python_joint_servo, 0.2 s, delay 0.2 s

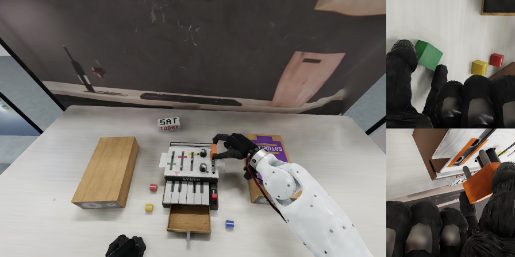R joints -83 -66 71 -85 -41 -15 8, 503 -93 118, 3 89 -46, -100 3 -1, 39, tips -10 -116 186, -13 -171 185, -4 -125 121, 9 -128 111, 20 -126 100. L joints 98 -23 -23 -121 123 16 -26, 224 196 16, 25 27 -93, 75 -66 0, 37, tips -2 117 188, -5 170 186, 1 124 124, 13 124 111, 23 124 101. Camera 162 -14 613, 67 1 -74, 1 -100 -1
right.servo_j([-1.441, -1.157, 1.233, -1.479, -0.713, -0.261, 0.139])
right.gripper.move(0.039)
right.move_thumb(-0.010, -0.116, 0.186)
right.move_index(-0.013, -0.171, 0.185)
right.move_middle(-0.004, -0.125, 0.121)
right.move_ring(0.009, -0.128, 0.111)
right.move_little(0.020, -0.126, 0.100)
left.servo_j([1.712, -0.410, -0.394, -2.117, 2.155, 0.284, -0.456])
left.gripper.move(0.037)
left.move_thumb(-0.002, 0.117, 0.188)
left.move_index(-0.005, 0.170, 0.186)
left.move_middle(0.001, 0.124, 0.124)
left.move_ring(0.013, 0.124, 0.111)
left.move_little(0.023, 0.124, 0.101)

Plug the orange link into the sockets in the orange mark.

right.servo_j([-1.443, -1.160, 1.206, -1.516, -0.791, -0.167, 0.164])
right.gripper.move(0.000)
left.servo_j([1.715, -0.453, -0.398, -2.088, 2.152, 0.295, -0.489])
left.gripper.move(0.000)
left.move_thumb(0.005, 0.124, 0.184)
left.move_index(-0.001, 0.163, 0.183)
